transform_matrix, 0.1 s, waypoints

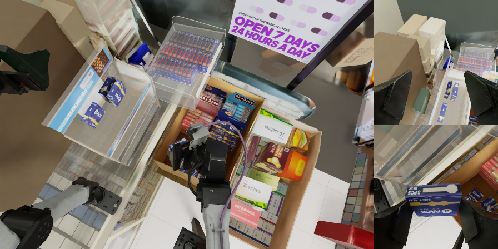R 277 -1 497, 35 81 -47, 74 -54 -39, 71. L 256 315 875, 94 33 -8, 34 -94 0, 87. Camera 159 -87 1228, 27 13 -95, 43 -90 0
right matrix: 0.574 0.742 0.347 0.277 0.213 -0.544 0.811 -0.001 0.791 -0.392 -0.470 0.497; gripper: 0.071
left matrix: 0.075 0.336 0.939 0.256 0.029 -0.942 0.335 0.315 0.997 0.002 -0.080 0.875; gripper: 0.087

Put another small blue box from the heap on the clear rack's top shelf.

right matrix: 0.418 0.836 0.357 0.274 0.180 -0.461 0.869 0.024 0.891 -0.299 -0.343 0.560; gripper: 0.067
left matrix: 0.080 0.338 0.938 0.255 0.027 -0.941 0.337 0.314 0.996 -0.001 -0.084 0.876
